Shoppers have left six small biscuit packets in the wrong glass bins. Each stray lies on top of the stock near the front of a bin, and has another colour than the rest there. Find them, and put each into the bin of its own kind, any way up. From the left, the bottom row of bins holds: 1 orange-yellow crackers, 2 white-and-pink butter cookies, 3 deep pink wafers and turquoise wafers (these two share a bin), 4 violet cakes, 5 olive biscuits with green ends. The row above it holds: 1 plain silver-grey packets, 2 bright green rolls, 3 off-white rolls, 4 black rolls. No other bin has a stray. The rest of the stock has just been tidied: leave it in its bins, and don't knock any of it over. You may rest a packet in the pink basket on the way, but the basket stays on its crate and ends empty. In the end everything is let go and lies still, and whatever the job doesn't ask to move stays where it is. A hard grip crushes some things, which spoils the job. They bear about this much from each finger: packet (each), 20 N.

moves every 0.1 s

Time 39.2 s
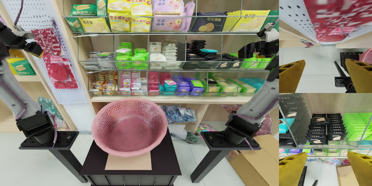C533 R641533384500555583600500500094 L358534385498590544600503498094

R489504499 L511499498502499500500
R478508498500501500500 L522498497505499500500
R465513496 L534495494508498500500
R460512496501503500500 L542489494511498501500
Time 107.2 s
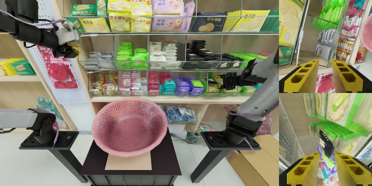C533 R628578399485550585507587451033 L429523376535543583528580447029

R506513517497513500500
R509508515498511500500
R508505515499508499500
R507501512501506499495
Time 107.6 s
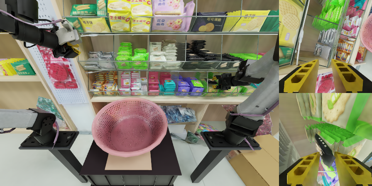C533 R628581403489552585503585448032 L429523376535543583528580447029

R506498508501505499495
R506498504501505499495
R505497503501504499500
R504497503501504499500
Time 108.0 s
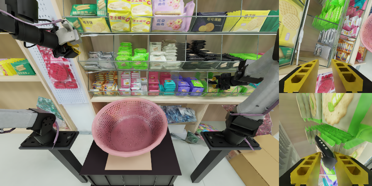C533 R629582404491552585502585448028 L429523376535543583528580447029

R504497503501503499500
R503497503501503499500
R503498501501502499495
R501499500501501500495
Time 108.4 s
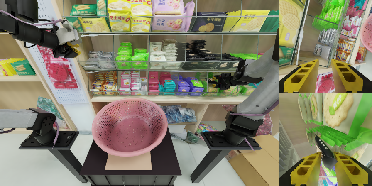C533 R630581405494552585502585448027 L429523376535543583528580447029

R500500500501500500495
R499501499500500500508
R499502499
R499502498
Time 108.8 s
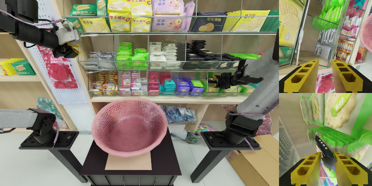C533 R630581405494551586502586449027 L429523376535543583528580447029

R498502498
R498498499503499501500
R498494499506499501500
R499489497512499501500
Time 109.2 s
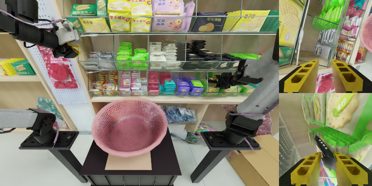C533 R630580405494549587502587451027 L429523376535543583528580447029

R499485494517499502500
R499480489521499502500
R501474485524499501500
R501473490520499499500
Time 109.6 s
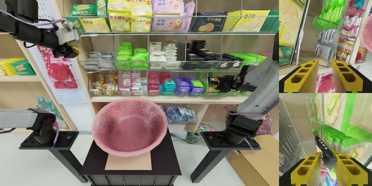C533 R630579401494536593498593464027 L429523376535543583528580447029

R500476496514498498500
R499479501509497498500
R499486499506498498500
R499491498504499499500
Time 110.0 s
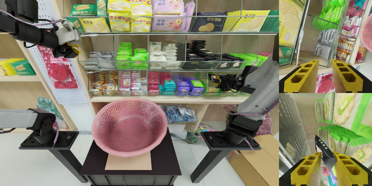C533 R629575402493528596499596472027 L429523376535543583528580447029

R500493498503499499500
R500496498
R500500498
R499502498
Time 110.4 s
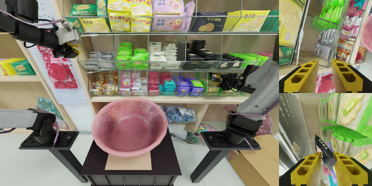C533 R630573401493526596500597474027 L429523376535543583528580447029

R499502499
hold
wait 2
R502502490498500500500
R503503481497500500500
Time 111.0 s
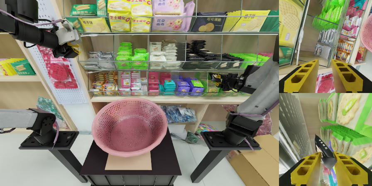C533 R630573400493525596500597474027 L429523376535543583528580447029

R502504471495500500500
R499507467493499500500
R493509465492497501500
R488511465492497502500
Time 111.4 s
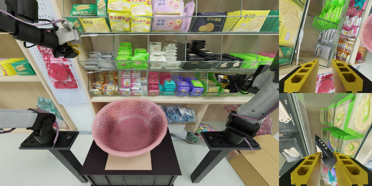C533 R632570390497527596502596473027 L429523376535543583528580447029

R483512467492496504500
R480511468492496505500
R476507468493496505500
R471503466493496505500
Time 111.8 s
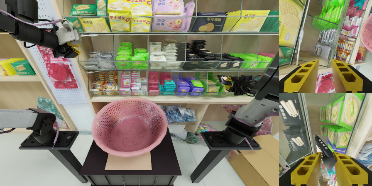C533 R629568380497528596503596472027 L429523376535543583528580447029

R464497467494496505500
R460494469495496506500
R460487474495496507500
R462480478494497508500
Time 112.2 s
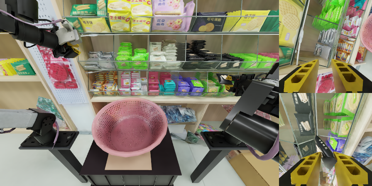C533 R618561371496527596506596473027 L429523376535543583528580447029

R465465482494498507500
R466454485494498506500
R470448491492498506500
R475447495491500507500
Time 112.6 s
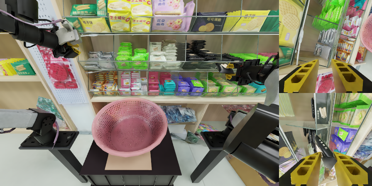C533 R607542367491526596509596474027 L429523376535543583528580447029

R483450507487501506500
R491453517485503506500
R500463535481507504500
R506472547479511502500
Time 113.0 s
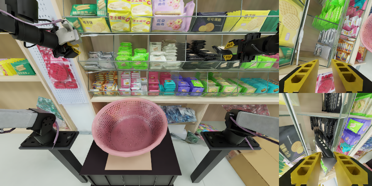C533 R599523375482536592508593465027 L429523376535543583528580447029

R510490549480514500500
R514502545482516499500
R515508529486515498500
R513508522489513498500
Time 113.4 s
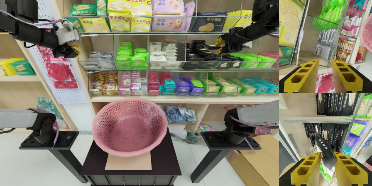C533 R601524390489552585504585448027 L429523376535543583528580447029

R510505519491511498500
R507505517493508498500
R506507516493507499500
R506507512494505499500
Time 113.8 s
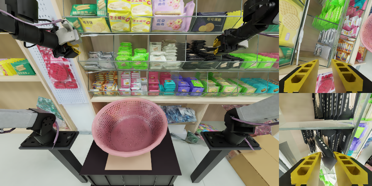C533 R602526395495558581501582442027 L429523376535543583528580447029

R505504511495504499500
R503503509496503499500
R503503508496503499500
R502503508496502499500
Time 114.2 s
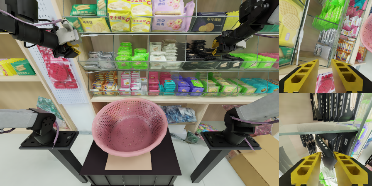C533 R603528398496560580500580440027 L429523376535543583528580447029

R502504508496502499500
R502505508495502499500
R502503506496501498500
R501501504497501498500
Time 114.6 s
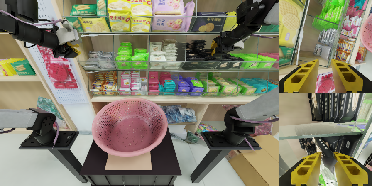C533 R604529400496562578500578438027 L429523376535543583528580447029

R501500502498501498500
R501499501498501498514
R501500501498501498509
hold
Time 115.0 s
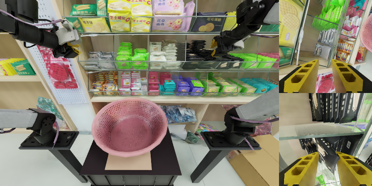C533 R604529400497562578500578438037 L429523376535543583528580447029

hold
R500502500
R500502500
hold
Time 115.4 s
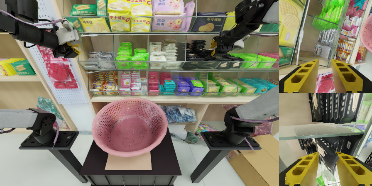C533 R604529401498563577500577437036 L429523376535543583528580447029

hold
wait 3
R500502492
R500505484
R499504470505499499500
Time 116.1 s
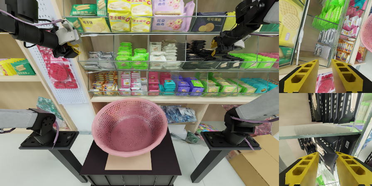C533 R604529398498563578500578437036 L429523376535543583528580447029

R499504459509498497500
R499498463514496492500
R498491474517494487500
R500494485517494483500
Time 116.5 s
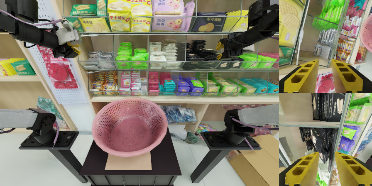C533 R603529386500553585508584447036 L429523376535543583528580447029

R501499489516494480500
R500508490515494477500
R500511491515494476500
R501517494513495474500
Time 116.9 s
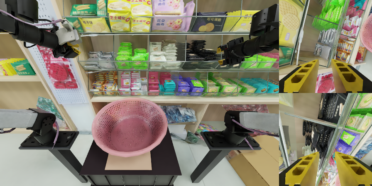C533 R602533380503542591529587459036 L429523376535543583528580447029

R502520497512496473500
R502525502511497472500
R503528503510498472500
R503528506509498472509
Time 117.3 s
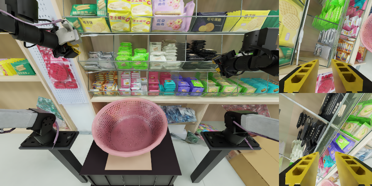C533 R601544379507535593553578467038 L429523376535543583528580447029

R504525508509499471509
R503525512508499471515
R503525514507500471510
R502523516505500472516
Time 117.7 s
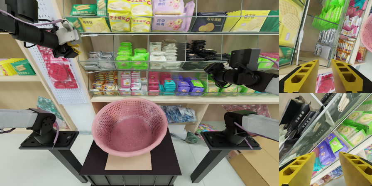C533 R600557382513531594574561470057 L429523376535543583528580447029

R502522517504501472511
R502522517502501472515
R502522516502501473510
R502520514502501474516
